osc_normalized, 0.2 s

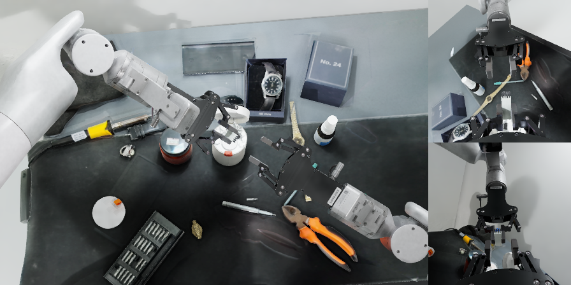R 363 -83 209, 59 80 13, 74 -59 32, 29. L 407 -27 195, -38 -75 -54, -73 60 -33, 12. Camera 113 21 1066, 31 -3 -95, -10 -100 0

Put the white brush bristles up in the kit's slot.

[0.000, 0.000, 0.000, 0.000, 0.000, 0.000, 0.20, 0.001, -0.003, 0.001, 0.000, 0.000, 0.000, 1.00]
